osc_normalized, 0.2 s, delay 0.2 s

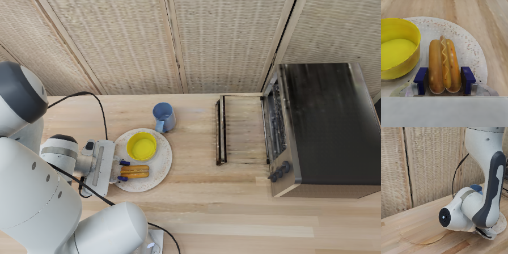R 254 57 33, 0 -84 -55, -100 0 0, 47. Camera -1 -250 919, 44 7 -89, 3 -100 -6

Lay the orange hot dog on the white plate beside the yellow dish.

[-0.001, 0.007, 0.014, 0.000, 0.000, 0.000, -0.41]
